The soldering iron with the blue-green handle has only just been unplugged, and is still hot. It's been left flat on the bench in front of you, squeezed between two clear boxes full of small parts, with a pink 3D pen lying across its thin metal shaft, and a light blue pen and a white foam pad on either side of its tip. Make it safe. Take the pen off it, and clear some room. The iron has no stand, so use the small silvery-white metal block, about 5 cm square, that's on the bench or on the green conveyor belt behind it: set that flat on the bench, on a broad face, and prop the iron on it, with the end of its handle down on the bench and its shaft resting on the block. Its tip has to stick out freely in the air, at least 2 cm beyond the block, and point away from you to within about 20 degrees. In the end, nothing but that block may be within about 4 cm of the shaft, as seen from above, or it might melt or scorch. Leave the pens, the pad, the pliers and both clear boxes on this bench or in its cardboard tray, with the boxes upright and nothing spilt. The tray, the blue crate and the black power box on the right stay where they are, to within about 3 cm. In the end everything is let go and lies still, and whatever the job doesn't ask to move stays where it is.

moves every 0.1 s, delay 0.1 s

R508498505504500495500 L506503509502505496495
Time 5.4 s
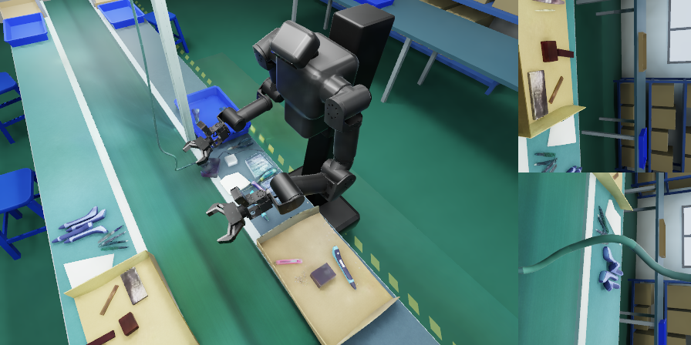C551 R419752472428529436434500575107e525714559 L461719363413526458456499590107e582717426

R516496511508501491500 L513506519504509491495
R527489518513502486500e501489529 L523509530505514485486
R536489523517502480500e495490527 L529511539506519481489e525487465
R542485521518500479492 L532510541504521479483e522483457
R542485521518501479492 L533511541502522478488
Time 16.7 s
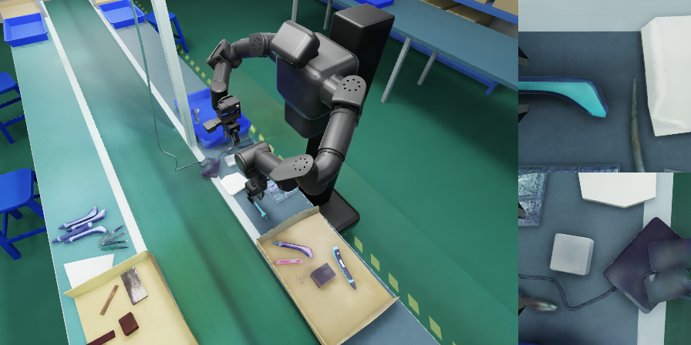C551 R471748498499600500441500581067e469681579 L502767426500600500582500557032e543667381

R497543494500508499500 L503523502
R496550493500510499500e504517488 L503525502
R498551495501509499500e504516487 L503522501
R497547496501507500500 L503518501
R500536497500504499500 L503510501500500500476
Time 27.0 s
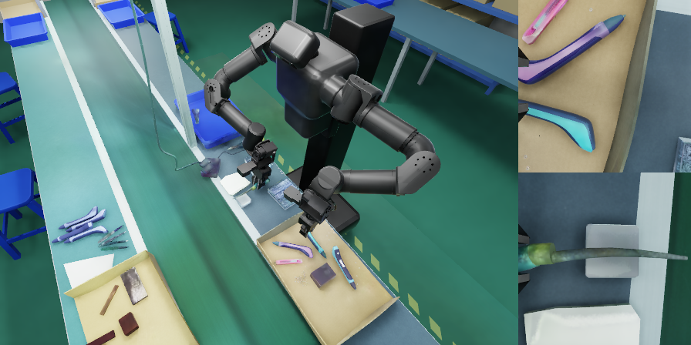C551 R503770447485598487438500578026e460687517 L553752380500600500571500570031e623655382

R499516497
R499509500500500500514
R501504500500500500513
R501501499500500500511
hold
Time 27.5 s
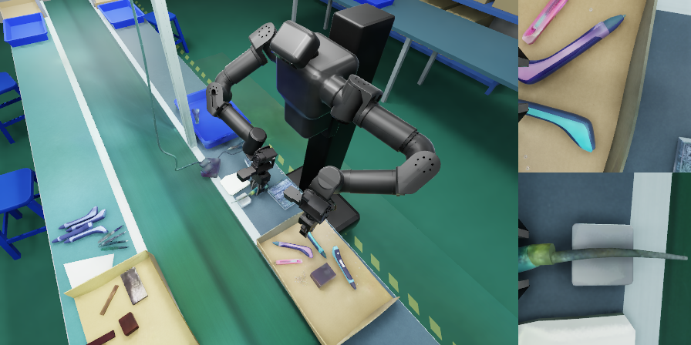C551 R502775445483598486438500578037e462688514 L553752380500600500571500570031e623655382

hold
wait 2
R500492500
R500483500
R501468500500500499511
R502458502501500498511
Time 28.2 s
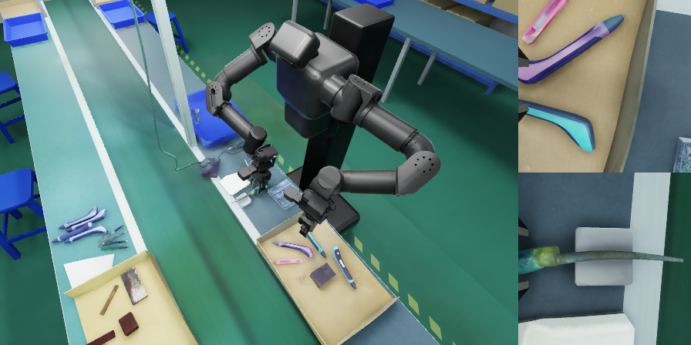C551 R503770446484598488438499578041e460686514 L553752380500600500571500570031e623655382

R507453504502500496529
R511454507503500494523
R510464506503500495525
R506473504502499496514e489478493
R503486502501499498508e492481493
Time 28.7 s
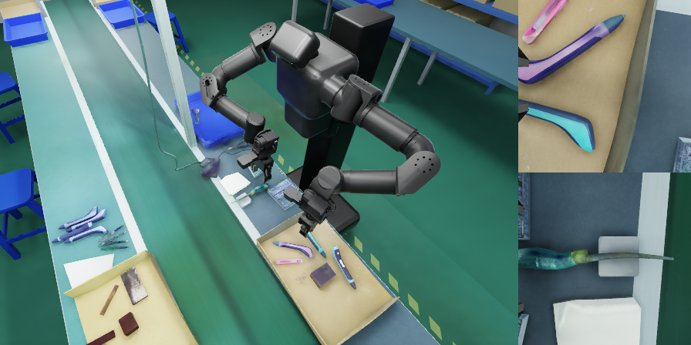C551 R508751449493600494438500579078e456680515 L553752380500600500571500570031e623655382

R498493499
hold
hold
hold
hold
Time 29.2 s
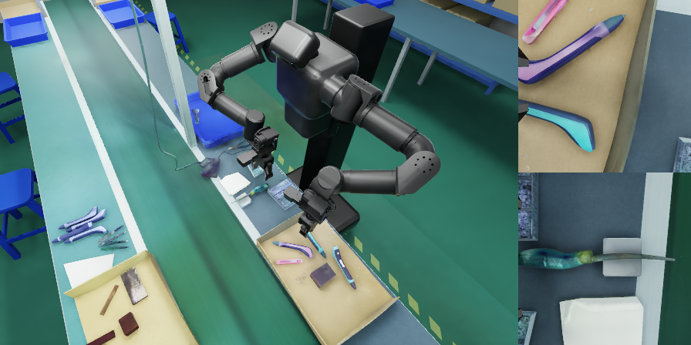C551 R507749449492599494438500578079e454676514 L553752380500600500571500570031e623655382

hold
hold
hold
hold
hold
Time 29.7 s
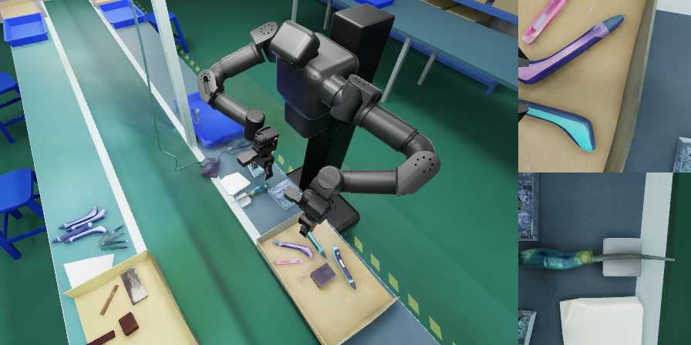C551 R507749449492599494437500578079e454676514 L553752380500600500571500570031e623655382

hold
hold
hold
hold
hold
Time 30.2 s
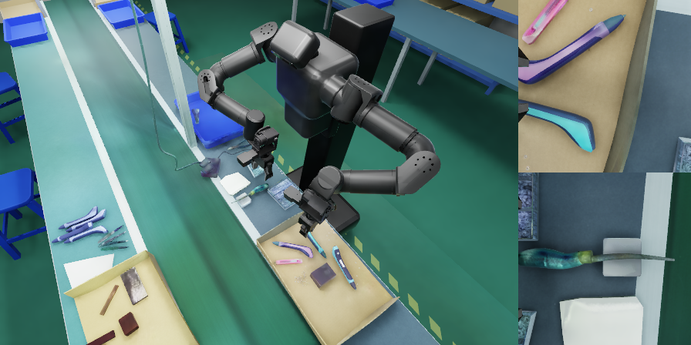C551 R507749449492599494437500578079e454676514 L553752380500600500571500570031e623655382

done
